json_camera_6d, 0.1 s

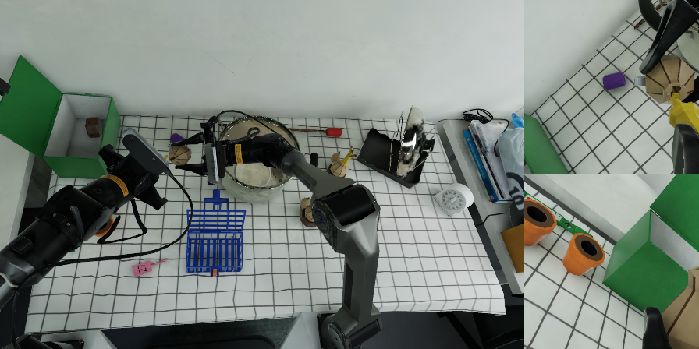R -193 -45 778, -99 6 9, -8 -97 -21, 47. L -218 -18 662, 17 -33 93, 69 72 13, 13. Camera 864, 16 -45 -88
{"right": {"position": [-0.193, -0.045, 0.778], "rotation": [-0.077, 0.217, -0.973, -0.077, -0.974, -0.211], "gripper": 0.047}, "left": {"position": [-0.218, -0.018, 0.662], "rotation": [0.707, -0.617, -0.345, 0.687, 0.716, 0.127], "gripper": 0.013}}

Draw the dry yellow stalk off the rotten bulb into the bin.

{"right": {"position": [-0.193, -0.045, 0.778], "rotation": [-0.077, 0.217, -0.973, -0.077, -0.974, -0.211], "gripper": 0.001}, "left": {"position": [-0.219, -0.020, 0.662], "rotation": [0.708, -0.619, -0.339, 0.687, 0.714, 0.130], "gripper": 0.000}}
